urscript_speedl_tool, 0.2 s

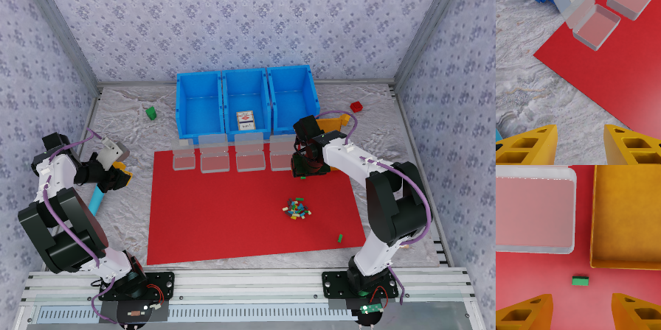R 174 893 503, -3 96 27, 99 0 12, 41. L -363 831 464, 49 75 44, 68 -1 -73, 33. Camera 950, -1 86 50, 100 1 0

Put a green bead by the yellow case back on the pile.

speedl(in_tool([0.000, 0.000, 0.000, 0.00, 0.00, 0.00]), a=5) # right
rq_move(146) # right
speedl(in_tool([-0.003, 0.001, -0.001, 0.00, 0.01, 0.01]), a=5) # left
rq_move(166) # left
